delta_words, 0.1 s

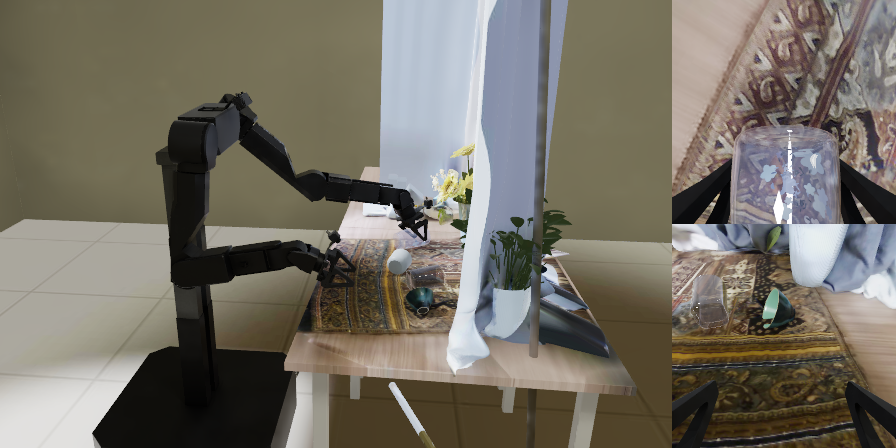R 43 721 1541, 92 38 -9, -8 -3 -100, 99. L 305 789 2025, 45 89 -2, 38 -21 -90, 71. Camera 825, 0 34 94, 100 0 0

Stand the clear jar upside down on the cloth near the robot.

R close 1 L left 2 up 16 near 2 tipaway 0 close 16
